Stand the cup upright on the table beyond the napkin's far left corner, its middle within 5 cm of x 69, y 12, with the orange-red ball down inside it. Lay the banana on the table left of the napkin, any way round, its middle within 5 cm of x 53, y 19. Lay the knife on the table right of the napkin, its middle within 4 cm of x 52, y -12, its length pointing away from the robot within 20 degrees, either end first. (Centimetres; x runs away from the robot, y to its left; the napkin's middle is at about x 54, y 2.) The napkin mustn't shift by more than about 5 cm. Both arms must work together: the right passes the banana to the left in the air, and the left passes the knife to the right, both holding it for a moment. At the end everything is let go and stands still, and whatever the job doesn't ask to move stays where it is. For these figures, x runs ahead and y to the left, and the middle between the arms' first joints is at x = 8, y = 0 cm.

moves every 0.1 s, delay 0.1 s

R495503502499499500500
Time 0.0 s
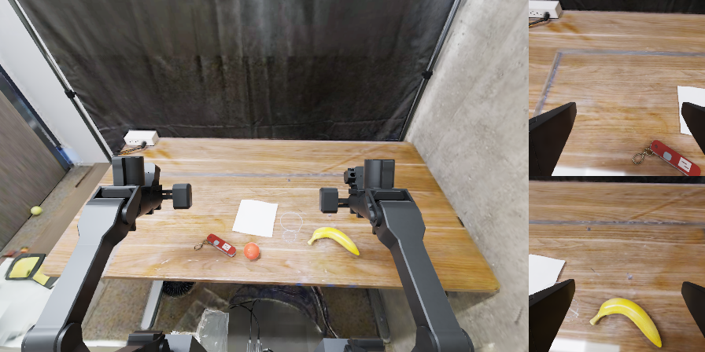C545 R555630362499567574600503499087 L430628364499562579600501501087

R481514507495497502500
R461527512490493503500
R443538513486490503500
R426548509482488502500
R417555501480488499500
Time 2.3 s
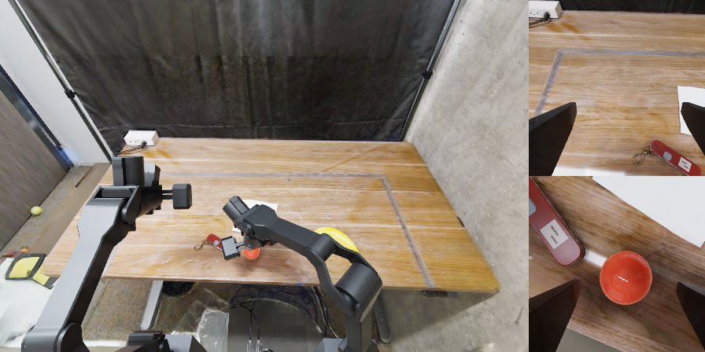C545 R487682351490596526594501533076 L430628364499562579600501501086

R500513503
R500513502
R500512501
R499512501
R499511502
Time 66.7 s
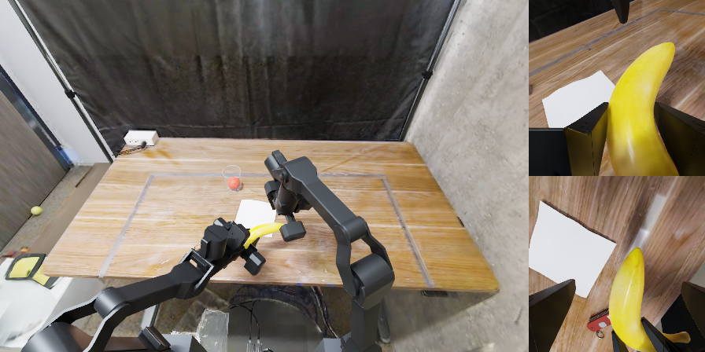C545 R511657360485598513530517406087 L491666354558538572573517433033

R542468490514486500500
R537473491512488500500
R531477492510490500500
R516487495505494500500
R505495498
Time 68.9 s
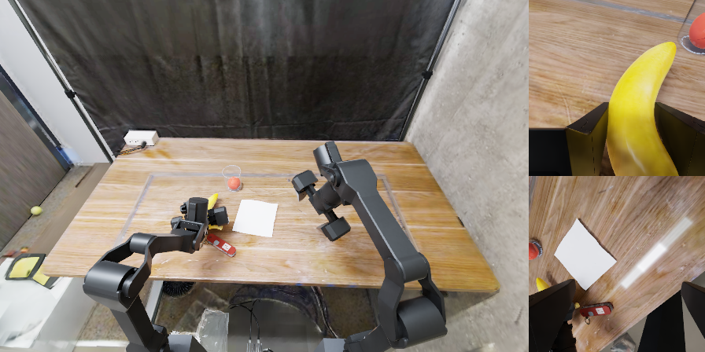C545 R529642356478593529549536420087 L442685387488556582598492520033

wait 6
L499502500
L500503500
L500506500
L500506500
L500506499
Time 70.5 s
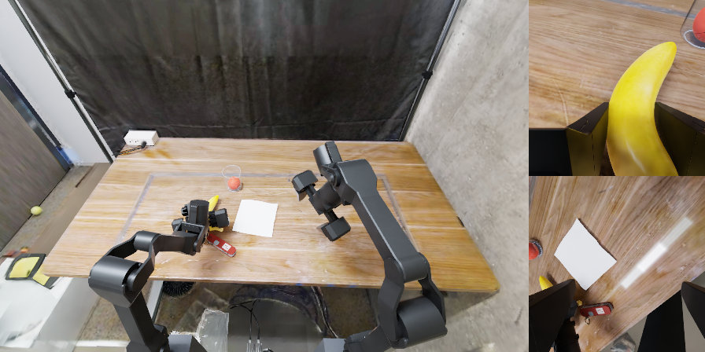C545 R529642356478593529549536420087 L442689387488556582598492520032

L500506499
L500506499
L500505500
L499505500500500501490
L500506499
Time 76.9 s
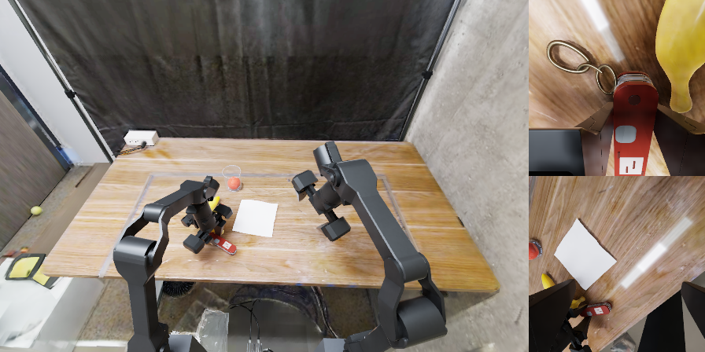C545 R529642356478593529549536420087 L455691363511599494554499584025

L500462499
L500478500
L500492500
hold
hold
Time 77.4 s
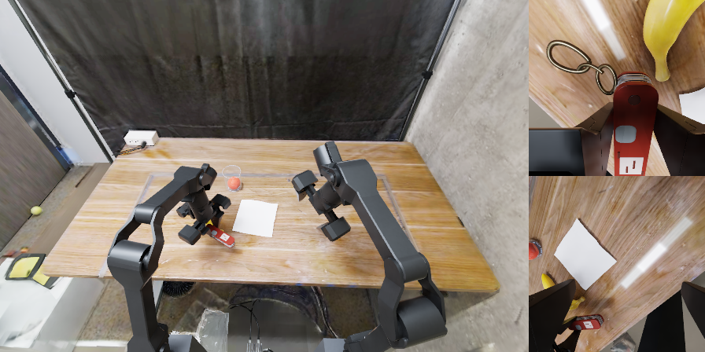C545 R529642356478593529549536420087 L455680362511599494554499584025

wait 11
L509497502502503500490
L531487509506509501490
L559475512511515502490
L575467509514518501490
L573468501513517500490
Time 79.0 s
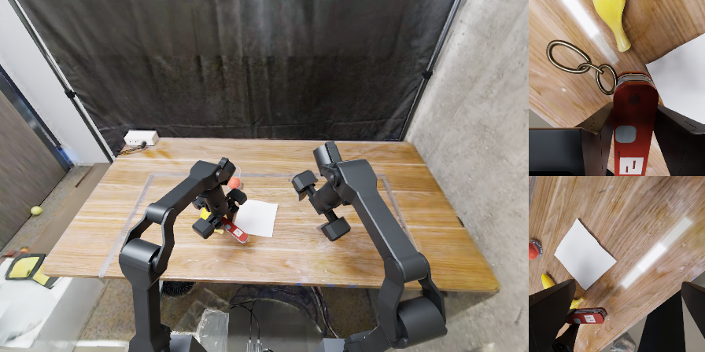C545 R529642356478593529549536420087 L471673366509600503566492575025

L551478497509512500490
L521490498504505500490
L503498500
hold
hold
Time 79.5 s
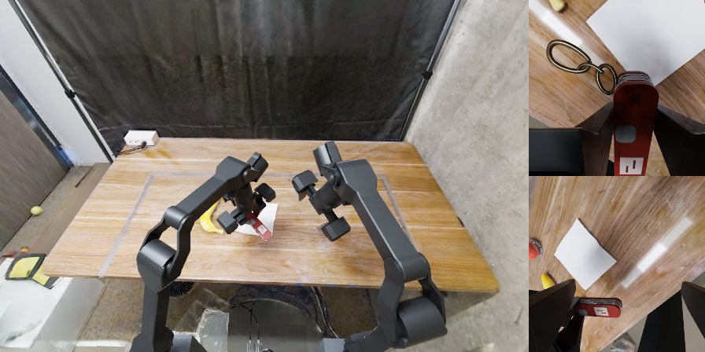C545 R529642356478593529549536420087 L488666366510599511576485564025

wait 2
R499500501501499500500
R497503502503497499500
R494505504505493498500
R492507506508488497500
R489508508510485496500
R486510508513482495500
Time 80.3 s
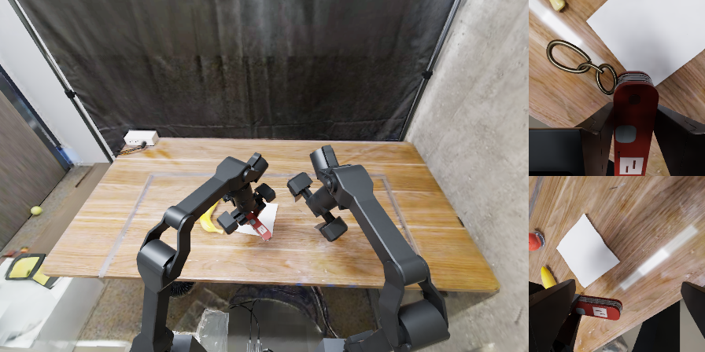C545 R527645358477591533558540430087 L488666366510599511576485564025

R484511508515480494500
R483512507517478493500
R481513506518477492500
R480513504519476492500
R480513502520475491500
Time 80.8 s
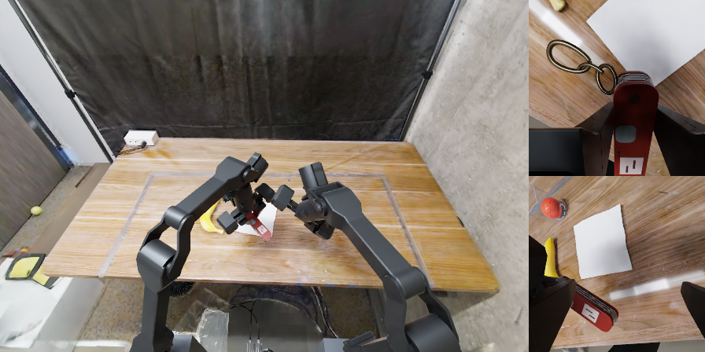C545 R518652360470583547583547469087 L488666366510599511576485564025

R480512499522476490500
R480511497523476489500
R480510495523477489500
R483510492523479489500
R485509490522480490500
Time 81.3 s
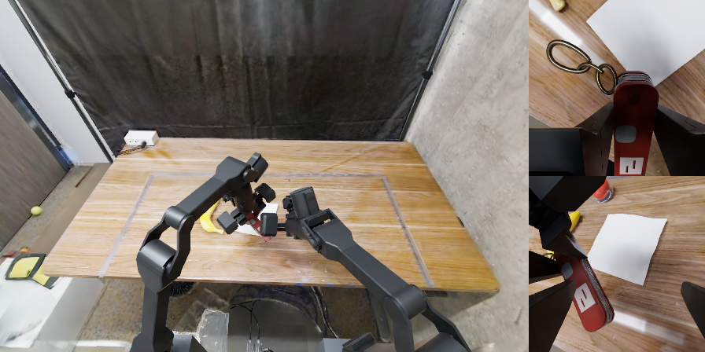C545 R508659358459568561591533524087 L488666366510599511576485564025

R487507489522482490500
R488506487521484490500
R490504487520486491500
R492503488518488492500
R495502489515490494500
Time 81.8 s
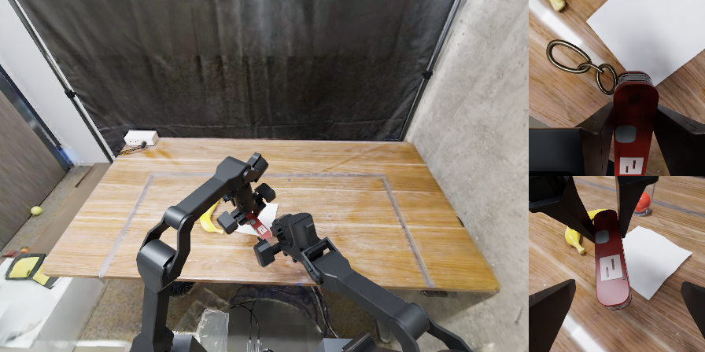C545 R502663352449553568582505558087 L488666366510599511576485564025

R496502490512492495500
R497501492509495496500
R499500495506497498500
R500498499503499500500
R500499500
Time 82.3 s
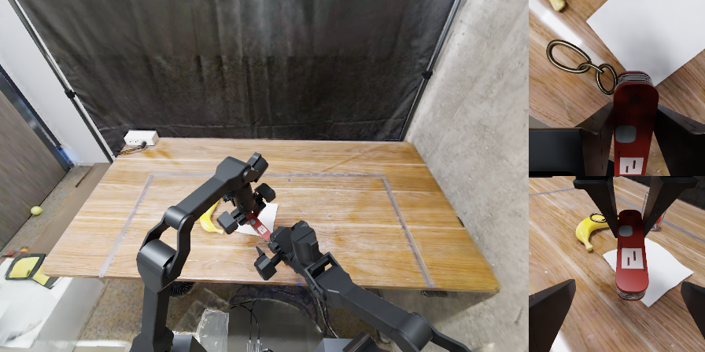C545 R501664348445545570575489565087 L488666366510599511576485564025

hold
hold
hold
hold
R498500503500500500478
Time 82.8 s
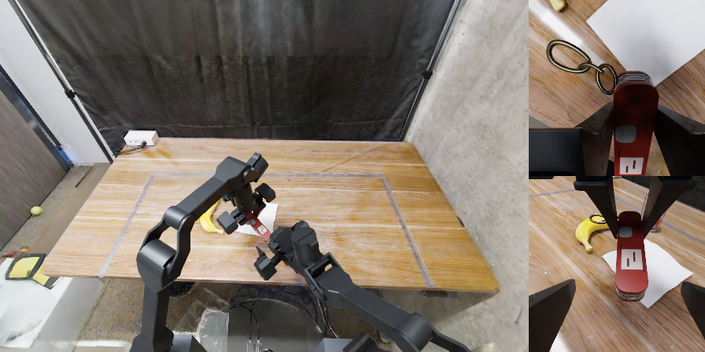C545 R501664348445544570575489566087 L488666366510599511576485564025

R497502506500500500478
R496502507500500500492
R496501506500500500509
R496501505
R497501505
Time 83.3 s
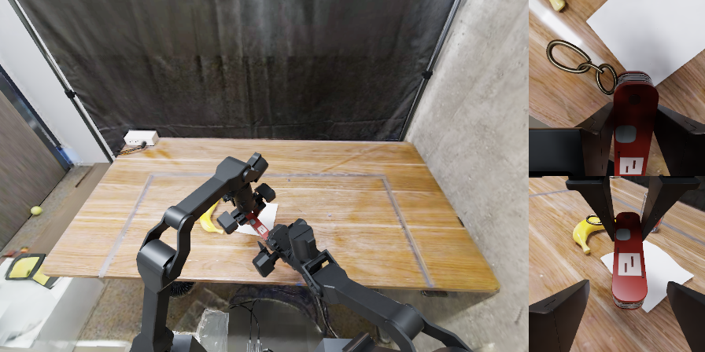C545 R499665351445545571575489565064 L488666366510599511576485564025

R497500504
R498500502
R497501503
R497500504
R497500504
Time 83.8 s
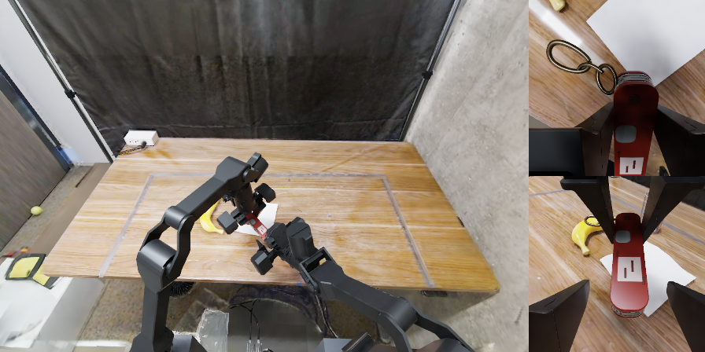C545 R498665352445545570575489566064 L488666366510599511576485564025

R498500504
R497501503
R498500503
R498500503499500501494
R497501503499500500494
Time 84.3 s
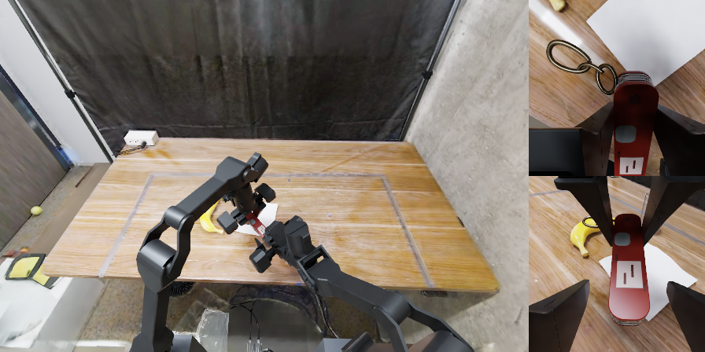C545 R497666354445545570575489566062 L488666366510599511576485564025

R497500503
R498500503500500500460
R498501503500500501460
R498500502500500500460
R500500502500500500475
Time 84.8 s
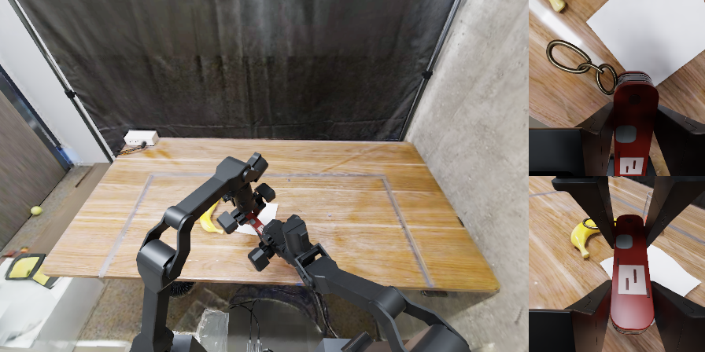C545 R496666355444545570574490566026 L488666366510599512575485564025

R500499501500500500476
R500499501500501500476
R500499500500501500476
hold
hold
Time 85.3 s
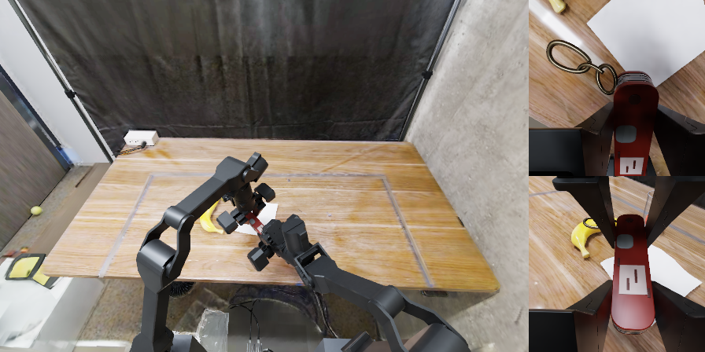C545 R496666355444545569574490566025 L487666366510599512576485564024

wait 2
L500500500500499500532
L500499501500500500532
L500500500500500500529
L499501500500500500508
hold
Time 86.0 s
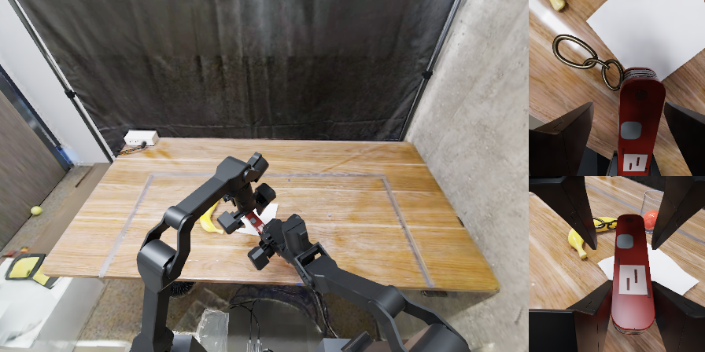C545 R496666355445545570575490565025 L488666365510599511576485564057

hold
hold
hold
L496487504501500500530
L491475506501500500530
L478468511504500498517
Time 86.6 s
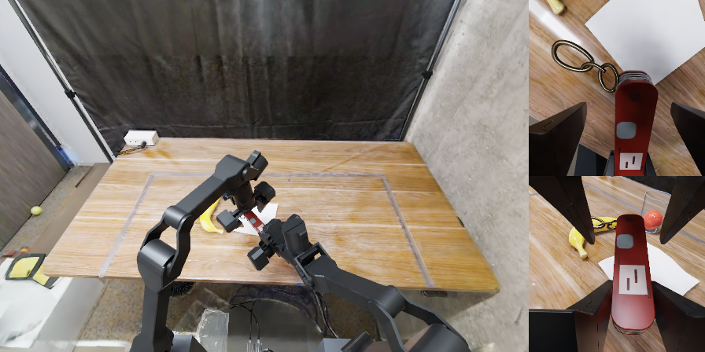C545 R496666355445545570575490565025 L487663367511599513575484564079

L468468514507500497500
L468473515508500497500
L473479512506500498500
L486489506503500498500
L495496501
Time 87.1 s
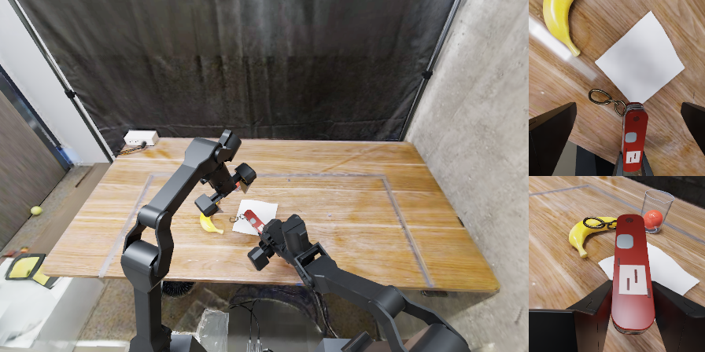C545 R496666355445545570575490565025 L473650373514597522575475562086

hold
hold
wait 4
R505505507499504501490
R519519523494516502490
R539534539490530503490
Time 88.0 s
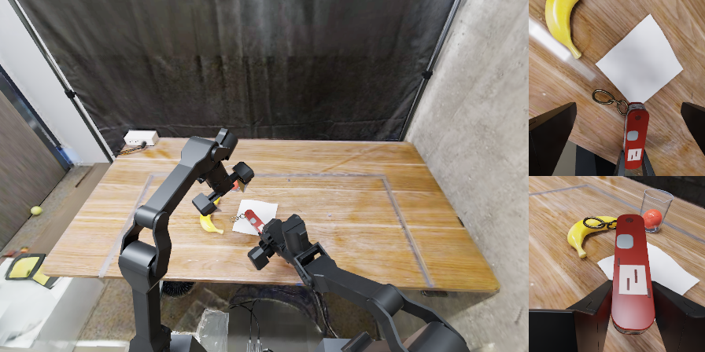C545 R497668357448546572578492562025 L473649373515596522574475562086

R554545545488540504490
R561547541490542504490
R556541530493537504490
R539526517497525503490
R517510507499511501490
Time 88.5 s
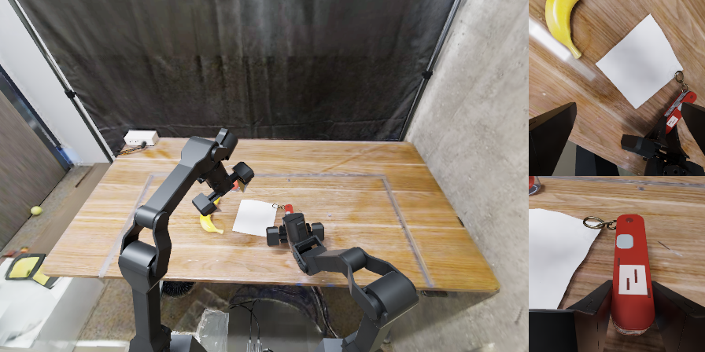C545 R523688375496557582600501505025 L473649373515596522574475562086

R503501502
hold
hold
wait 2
R500502500
R500504501
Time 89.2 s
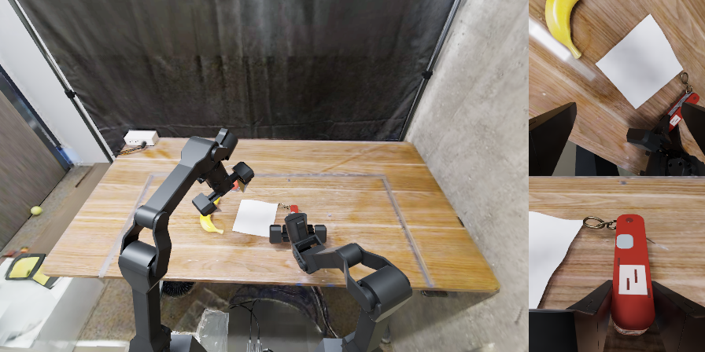C545 R525689376500557582600502499025 L473649373515596522574475562086

R500506500
R500505499
R500506499
R501506499
R501506499
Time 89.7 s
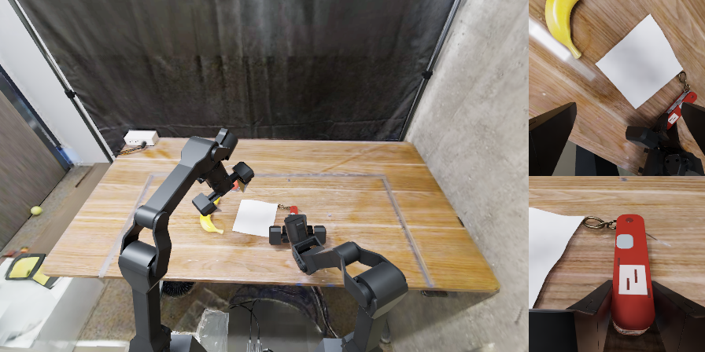C545 R524691376500557582600502499025 L473649373515596522574475562086

R500506499
R500506500
R500505500
R500505499
R500506499
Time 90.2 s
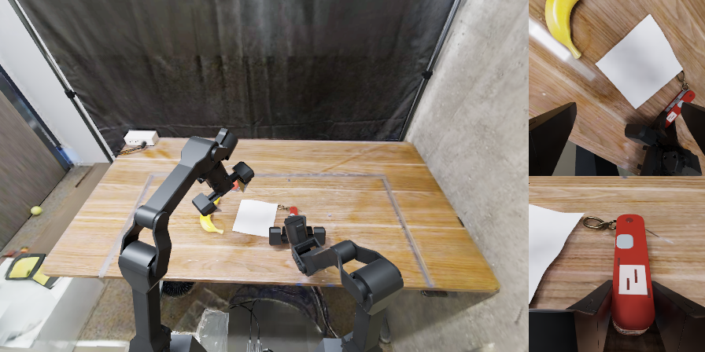C545 R524693377499556583600502499025 L473649373515596522574475562086

R500500500500500500490
R500500500
R500502499
R500502499
R500502499
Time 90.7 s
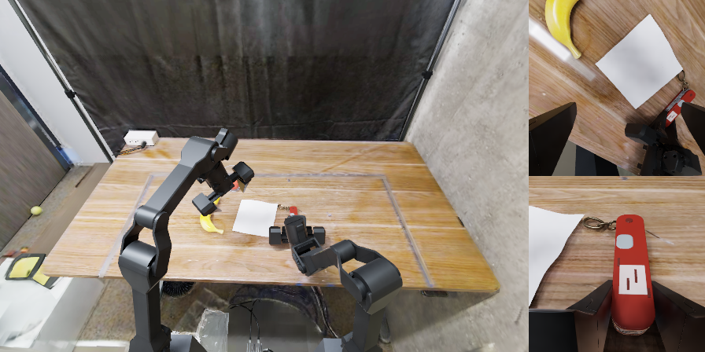C545 R524693377499556583600502499025 L473649373515596522574475562086

R500502499500500500528
R500502499500500500528
R501502499499500500526
R501501500499500500505
hold
hold
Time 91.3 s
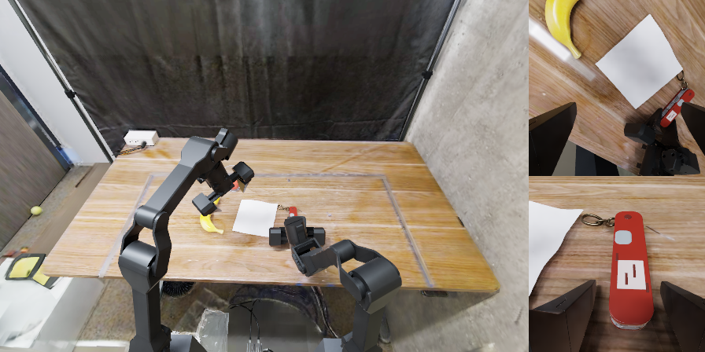C545 R524694376499557582600502499053 L473649373515596522574475562086

hold
hold
R500491494500500500534
R500482488500500500534
R499470482500497500520
R500464479500496500500
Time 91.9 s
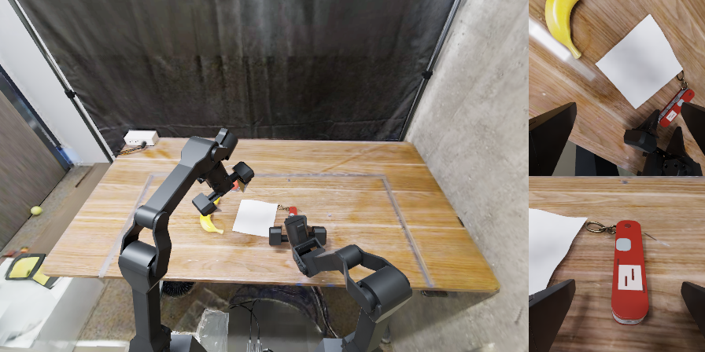C545 R524688374499556583600502500087 L473649373515596522574475562086

R500468481500495500500
R500475484499496499500
R500486491
R499496496
hold
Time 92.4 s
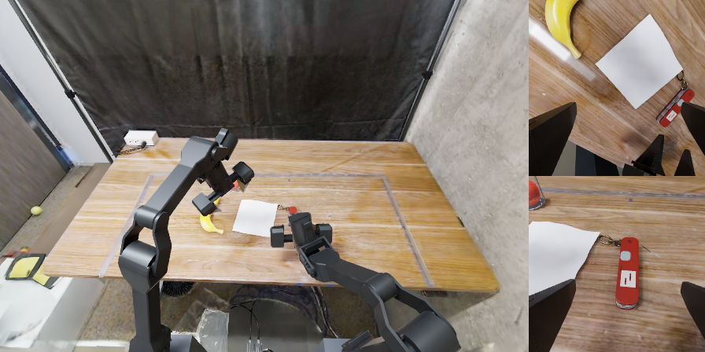C545 R524676367494557582600502506087 L473649373515596522574475562086

hold
hold
hold
hold
hold
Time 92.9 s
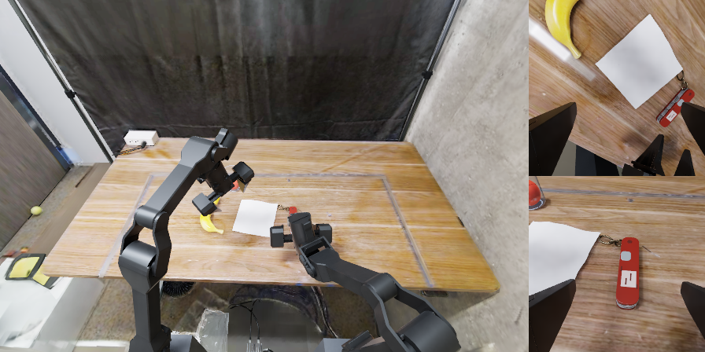C545 R524676367494557582600502506087 L473649373515596522574475562086

hold
hold
hold
hold
hold
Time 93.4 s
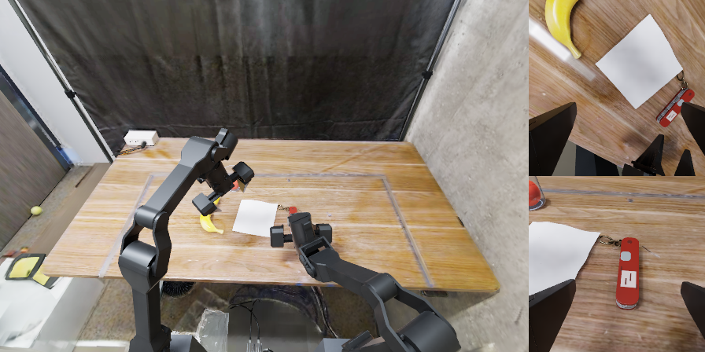C545 R524676367494557582600502506087 L473649373515596522574475562086

hold
hold
hold
hold
hold
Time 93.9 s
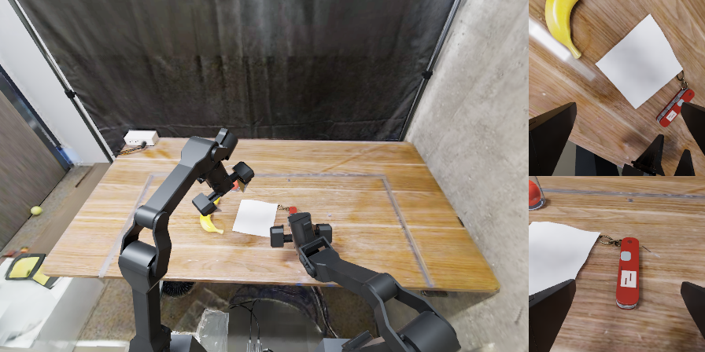C545 R524676367494557582600502506087 L473649373515596522574475562086

done
